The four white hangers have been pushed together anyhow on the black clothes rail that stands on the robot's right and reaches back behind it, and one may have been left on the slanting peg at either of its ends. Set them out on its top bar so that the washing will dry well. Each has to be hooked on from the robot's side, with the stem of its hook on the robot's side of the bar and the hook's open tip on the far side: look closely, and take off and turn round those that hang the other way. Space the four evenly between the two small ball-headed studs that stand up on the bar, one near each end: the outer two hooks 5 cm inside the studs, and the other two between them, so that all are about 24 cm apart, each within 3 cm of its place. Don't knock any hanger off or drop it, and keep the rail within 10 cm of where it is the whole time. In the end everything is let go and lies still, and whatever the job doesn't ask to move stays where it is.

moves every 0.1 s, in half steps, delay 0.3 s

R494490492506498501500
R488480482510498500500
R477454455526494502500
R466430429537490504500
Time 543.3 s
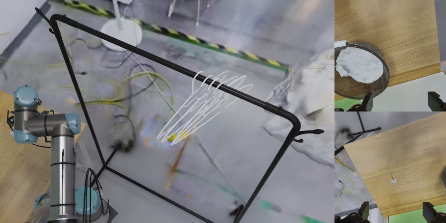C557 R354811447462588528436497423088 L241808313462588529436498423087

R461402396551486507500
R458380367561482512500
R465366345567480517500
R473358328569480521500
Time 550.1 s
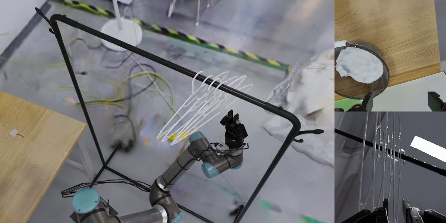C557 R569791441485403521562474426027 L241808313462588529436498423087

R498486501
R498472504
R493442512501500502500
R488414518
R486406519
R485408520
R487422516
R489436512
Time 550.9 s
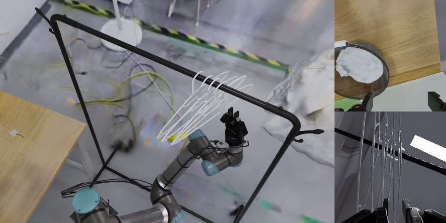C557 R569786442485403521563474426027 L241808313462588529436498423087

R493456507502500499474
R495470503502500499474
R500470500502500499474
R504468495
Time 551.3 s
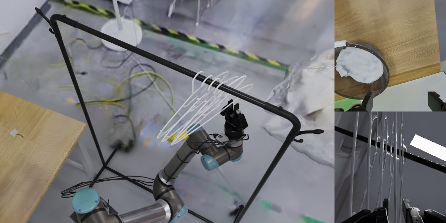C557 R567777444485403521563475426027 L241808313462588529436498423087

R509462492500500500484
R511460488500500500493
R509468489500500500493
R506476491500500500493
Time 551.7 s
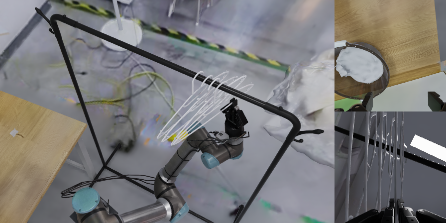C557 R567773445485403520563475426008 L241808313462588529436498423087

R503484493
R501490494
R499492496
R501494497
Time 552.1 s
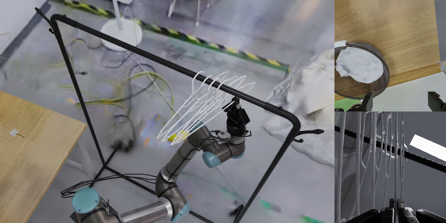C557 R568770444485403520563475426008 L241808313462588529436498423087

R501496497
hold
hold
hold
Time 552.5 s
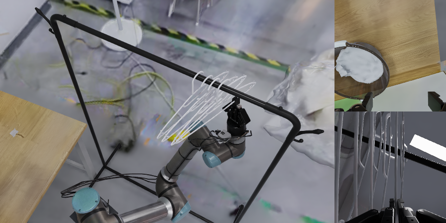C557 R569769443485403520563475426008 L241808313462588529436498423087

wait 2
R509500496500494500493
R522500493500490500493
R550500481502474499493
R577502467502462499493
R597502458502450499493
R609504451502444499493
